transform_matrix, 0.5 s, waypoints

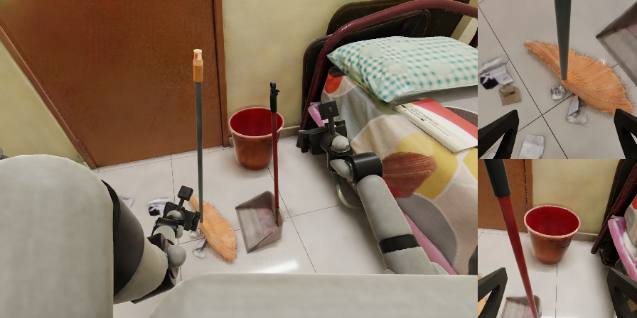R 632 -165 675, 91 22 -34, 27 -95 11, 89. L 529 261 347, 63 -12 -77, -30 -95 -9, 84. Base. Camera 64 56 1143, 69 1 -73, 1 -100 0
right matrix: 0.301 0.275 0.913 0.632 0.197 -0.955 0.222 -0.165 0.933 0.113 -0.341 0.675; gripper: 0.089
left matrix: 0.718 -0.296 0.630 0.529 -0.283 -0.951 -0.124 0.261 0.636 -0.089 -0.767 0.347; gripper: 0.084
base: 0.000 0.000 0.000

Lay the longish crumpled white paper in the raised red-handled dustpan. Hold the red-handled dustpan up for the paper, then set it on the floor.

right matrix: 0.168 0.369 0.914 0.646 0.177 -0.924 0.340 -0.124 0.970 0.104 -0.220 0.639
left matrix: 0.726 -0.386 0.570 0.511 -0.331 -0.922 -0.202 0.256 0.603 -0.042 -0.797 0.212
